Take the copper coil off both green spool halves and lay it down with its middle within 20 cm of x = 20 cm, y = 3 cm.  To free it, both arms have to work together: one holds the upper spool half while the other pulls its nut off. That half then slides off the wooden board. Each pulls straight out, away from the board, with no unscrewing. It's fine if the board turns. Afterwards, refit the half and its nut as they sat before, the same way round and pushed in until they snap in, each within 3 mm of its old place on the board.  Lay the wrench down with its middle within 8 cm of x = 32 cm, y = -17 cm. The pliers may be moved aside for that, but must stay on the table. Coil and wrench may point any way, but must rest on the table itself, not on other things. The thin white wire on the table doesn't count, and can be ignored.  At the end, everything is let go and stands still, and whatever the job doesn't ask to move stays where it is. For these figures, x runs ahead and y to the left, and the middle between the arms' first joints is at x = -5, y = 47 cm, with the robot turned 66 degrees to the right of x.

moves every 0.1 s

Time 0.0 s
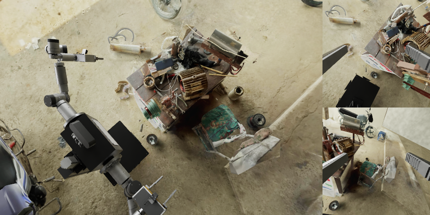C576 R512771215571534562571470436092e484793126 L395799409542582539591465477093e327781415

R501500501e500499500
R502500504e501497501
R504500508501500502500e504495502
R506500513501499503500e506493503
R508500517501498503500e508491504
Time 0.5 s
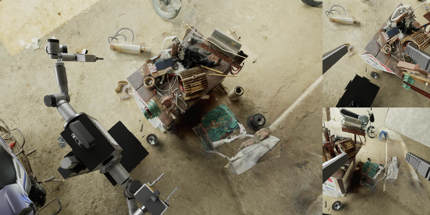C576 R514770219568535564573473437092e486791127 L395799409542582539591465477093e327781415

R511501521501498504500e510490505
R512503524502498505500e511489506
R513505527502498506500e513489507
R514507530502498507500e515488509
R515510533503498508500e516490510
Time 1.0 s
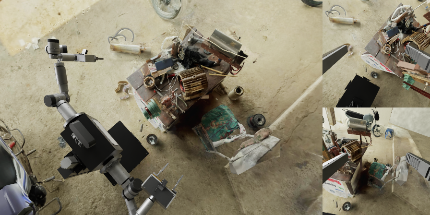C576 R521773234562539568577484439092e493786130 L395799409542582539591465477093e327781415

R515514534503498509500e517492511
R515517535503497510500e518495511
R515520535504497510500e518498511
R514522534505498511500e518500511
R513525533505499511500e518501511
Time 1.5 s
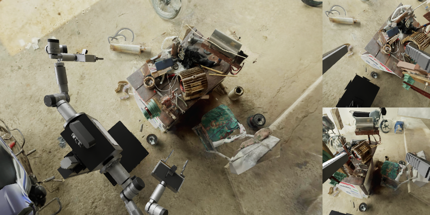C576 R529782252551544574581505441092e502784136 L395799409542582539591465477093e327781415

R512528532505499512500e517503511
R510531530505499512500e515505510
R509533528505500512500e513507508
R508534525505500513500e511508507
R507535521505501513500e509509505
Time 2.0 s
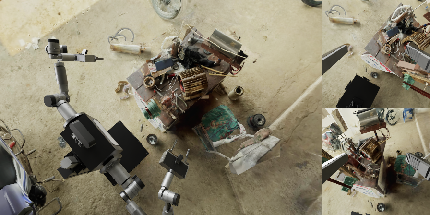C576 R535799267541546579577529443092e509788140 L395799409542582539591465477093e327781415

R506536518504502512500e507510504
R504536515504501512500e505510503
R503536511504502512500e502510500
R501534509504503511500e501509500
R500533507503502510500e500508499
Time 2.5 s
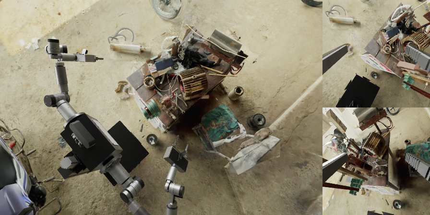C576 R537817274534548581566549444092e511793141 L395799409542582539591465477093e327781415

R499531504503502509500e498507498
R498529502503503508500e497505497
R498526501502502507500e498504498
R497523499501502507500e498503498
R497520499501502506500e497502498
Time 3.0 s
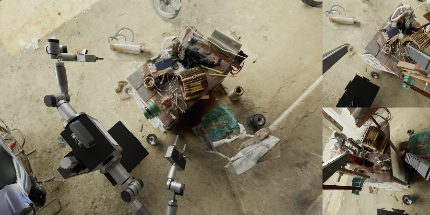C576 R537831274531549582556560443092e510795140 L395799409542582539591465477093e327781415

R497516499501501505500e497502498
R497512499501501504500e497501498
R497508499e498501499
R498504500e499500499
Re500500500
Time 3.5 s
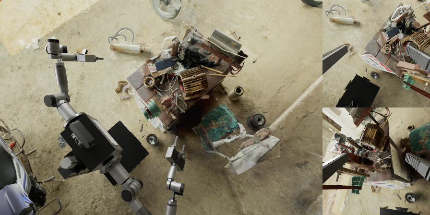C576 R536836274530549582553563443092e509795139 L395799409542582539591465477093e327781415

hold
hold
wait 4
R501501502500500501500e501499501
R506502507501500503500e507495506
R511504514501500505500e514491513
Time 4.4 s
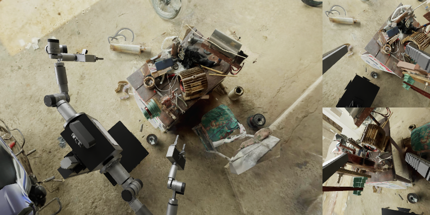C576 R537836275529549582552565444092e510795140 L395799409542582539591465477093e327781415

R516508522502499506500e521489521
R520512531503499508500e528489530
R523517540504500510500e533493539
R523523548505501511500e536500547
R522531554506502512500e536509553
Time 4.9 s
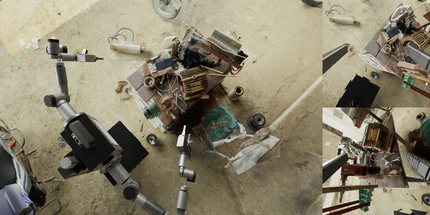C576 R550845296521547586538577449092e526792160 L395799409542582539591465477093e327781415

R521538558508503513500e533520558
R519547560509504514500e528532561
R516556559510506515500e521543562
R511564554510509515500e512553560
R505571546509511515500e501560556
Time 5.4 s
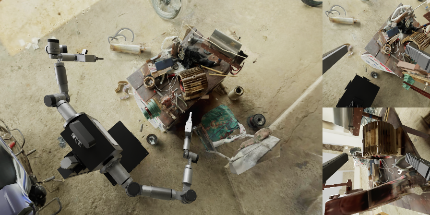C576 R560868323521537591513591460092e538809188 L395799409542582539591465477093e327781415

R500576537508513514500e491564550
R496579526507515514500e482565543
R492578515506515512500e475562535
R489573505504515511500e470556527
R486566497502513509500e470547520
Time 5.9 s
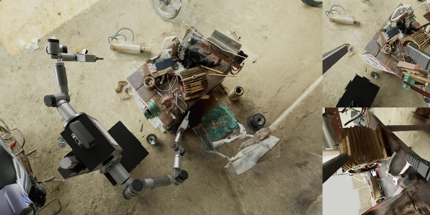C576 R558911334539532586482595473092e528842210 L395799409542582539591465477093e327781415

R486555493501511507500e472537514
R489541492500509505500e478527510
R493524494500506503500e486515505
R496509498e495506502
hold
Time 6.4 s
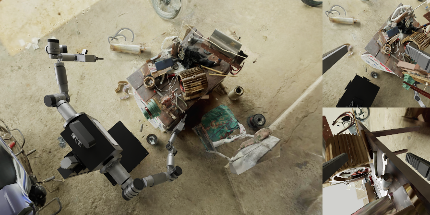C576 R554926332546535582473593476092e519853214 L395799409542582539591465477093e327781415

hold
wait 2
R500504504496496496500
R500509508491492493500
R499507507493494495500
R499507507493494495500
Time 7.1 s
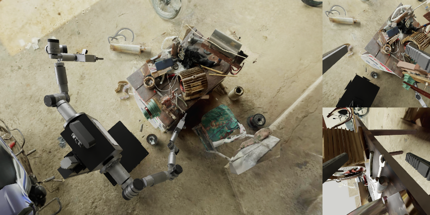C576 R555929334543539581482592466092e520852217 L395799409542582539591465477093e327781415

R499510508491492493500
R500506507494495494500
R499506507493494494500
R499509509490492493500
R500506507493494495500
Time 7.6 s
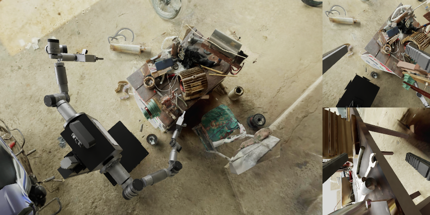C576 R555933338538546580498587451092e520849223 L395799409542582539591465477093e327781415

R498507507494494495500
R499510508491493492500
R499506507493495494500
R499506507493494495500
R499510509491492493500
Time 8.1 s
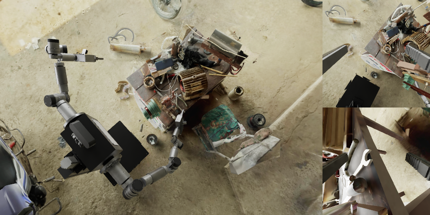C576 R554937340535553577512579440092e519848228 L395799409542582539591465477093e327781415

R499507507493494495500
R498507504498498498500
R500510501
R499509501
R498509501
